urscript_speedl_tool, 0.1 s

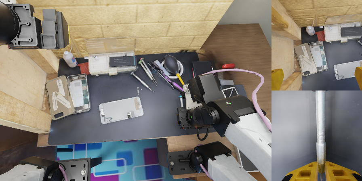R 198 538 104, -3 99 13, 100 2 3, 9. L -194 252 212, -4 87 49, 100 1 6, 94. Camera 570, 4 93 37, 100 -4 0

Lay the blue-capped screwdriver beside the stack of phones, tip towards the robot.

speedl(in_tool([-0.001, 0.001, 0.029, 0.00, 0.00, 0.00]), a=5) # right
rq_move(255) # right
speedl(in_tool([0.000, 0.000, 0.000, 0.00, 0.00, 0.00]), a=5) # left
rq_move(0) # left
